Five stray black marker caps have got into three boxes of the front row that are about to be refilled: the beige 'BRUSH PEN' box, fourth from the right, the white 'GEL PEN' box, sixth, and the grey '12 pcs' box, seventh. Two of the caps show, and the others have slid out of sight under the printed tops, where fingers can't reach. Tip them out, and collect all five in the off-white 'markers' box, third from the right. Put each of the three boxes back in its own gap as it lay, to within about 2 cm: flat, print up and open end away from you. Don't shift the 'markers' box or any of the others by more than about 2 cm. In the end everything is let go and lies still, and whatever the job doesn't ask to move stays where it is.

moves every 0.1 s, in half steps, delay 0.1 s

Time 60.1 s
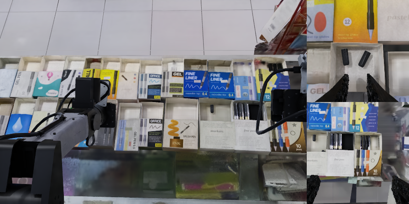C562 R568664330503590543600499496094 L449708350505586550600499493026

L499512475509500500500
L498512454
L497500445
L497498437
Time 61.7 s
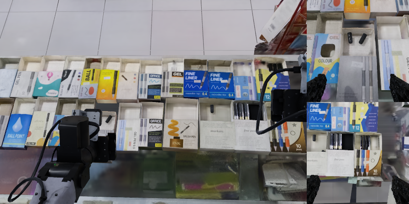C562 R568664330503590543600499496094 L447698324505578563600499493084

L499548457507500499500
L501550489
L503552504
L503544512507500499500
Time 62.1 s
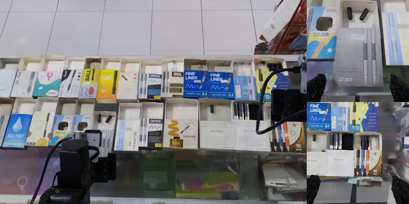C562 R568664330503590543600499496094 L447707316505578562600499493084

L502518519513500500500
L502500523518500500500
L501492516516500499500
L500498509511500501500
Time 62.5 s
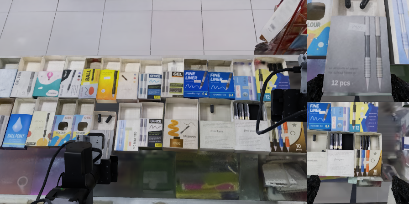C562 R568664330503590543600499496094 L447711317505578562600499493084

L501500503506500501494
L500502500506500501494
L501504498504500500488
L501504498504500500488
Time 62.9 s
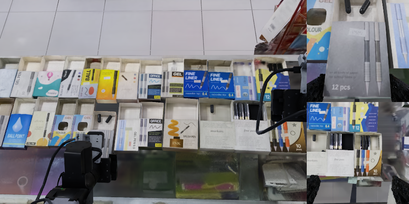C562 R568664330503590543600499496094 L447711317505577563600499493077

L501502498504500500488
L500500500504500500488
L500500500502500501488
L500500500502500501494
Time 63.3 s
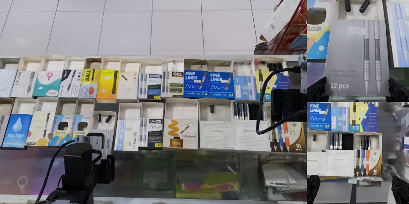C562 R568664330503590543600499496094 L447711317506576565600499493067

L500500500500500500494
L498484499500500500494
L498468499500500500504
L500428500
